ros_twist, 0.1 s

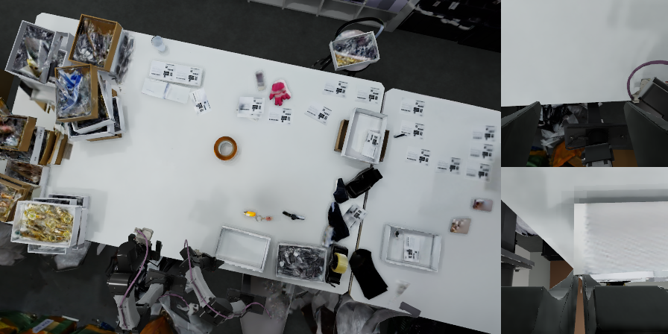R 191 -46 55, 2 -48 -88, 100 -1 3, 4. L 280 272 307, 48 -2 -88, -2 -100 1, 87. Camera 658 -103 1503, 5 2 -100, 23 -97 0

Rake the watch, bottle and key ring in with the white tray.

right_twist: {linear: {x: 0.000, y: 0.001, z: -0.005}, angular: {x: -0.04, y: 0.03, z: 0.02}}
right_gripper: {position: 0.030}
left_twist: {linear: {x: 0.000, y: 0.000, z: 0.000}, angular: {x: 0.00, y: 0.00, z: 0.00}}
left_gripper: {position: 0.087}
